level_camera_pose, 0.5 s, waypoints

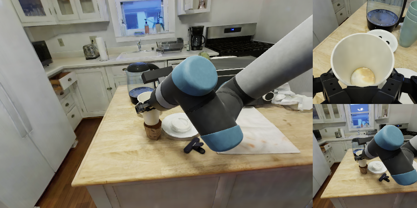R -39 266 454, -38 62 69, 88 0 48, 74. Camera 405, -4 49 87, 100 7 0
R490566364462562569588500548074

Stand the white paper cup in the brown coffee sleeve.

R490576364464563569588500547074
